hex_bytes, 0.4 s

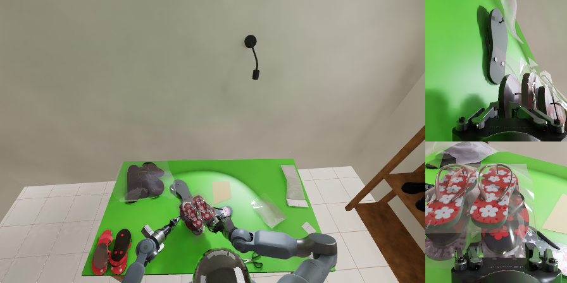R -19 1207 520, -50 64 59, 78 3 63, 66. L -206 1206 538, 43 50 76, 50 -83 26, 16. Camera 1300, -1 71 70, 100 1 0

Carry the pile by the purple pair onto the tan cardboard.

860A1F8537388128B5BFC863960A827BD720891E64
